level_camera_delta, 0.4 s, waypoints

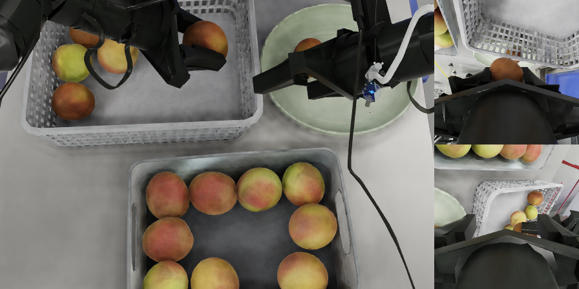R 74 572 376, -69 70 18, -71 -63 -31, 79. L -24 587 448, 72 67 18, -31 8 95, 41. Camera 726, -2 88 47, 100 2 0

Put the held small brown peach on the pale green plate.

R486491478485512514501 L513491443495496486496
